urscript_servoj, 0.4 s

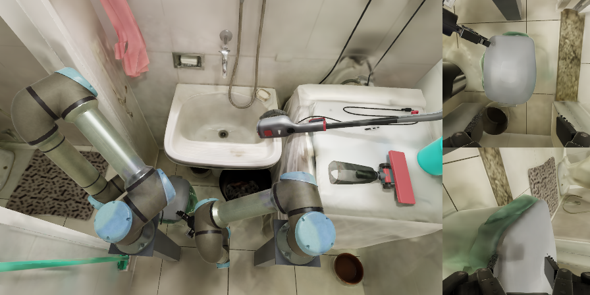R joints 7 -219 -59 59 60 113, 199 237 338, 41 73 -55, 26 48 84, 59. L joints -42 -149 -149 27 80 49, 319 393 674, 11 -11 -99, 2 99 -11, 88. Camera -136 -25 1857, 48 2 -88, 6 -100 1
servoj([0.1283, -3.8293, -1.0376, 1.0320, 1.0513, 1.9715]) # right
rq_move(82) # right
servoj([-0.7307, -2.5990, -2.6014, 0.4714, 1.4026, 0.8593]) # left
rq_move(0) # left

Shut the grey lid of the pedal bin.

servoj([0.2658, -3.7877, -1.3003, 1.1911, 0.9474, 2.0794]) # right
rq_move(0) # right
